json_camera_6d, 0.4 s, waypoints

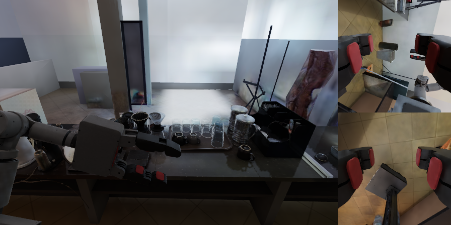R 660 294 303, -1 91 42, 59 34 -73, 106. L -1 175 528, 94 30 17, 35 -85 -40, 106. Base. Head 0 24. Camera 718, 0 -91 -42
{"right": {"position": [0.660, 0.294, 0.303], "rotation": [0.806, -0.247, 0.538, 0.592, 0.345, -0.728], "gripper": 0.106}, "left": {"position": [-0.001, 0.175, 0.528], "rotation": [-0.026, -0.432, 0.902, 0.348, -0.849, -0.397], "gripper": 0.106}, "base": [0.000, 0.000, 0.000], "head": [0.000, 0.427]}

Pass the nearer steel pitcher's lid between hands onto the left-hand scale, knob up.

{"right": {"position": [0.659, 0.295, 0.304], "rotation": [0.804, -0.247, 0.541, 0.594, 0.346, -0.726], "gripper": 0.106}, "left": {"position": [-0.001, 0.175, 0.528], "rotation": [-0.028, -0.432, 0.902, 0.345, -0.851, -0.397], "gripper": 0.106}, "base": [0.017, -0.009, 0.020], "head": [0.000, 0.427]}
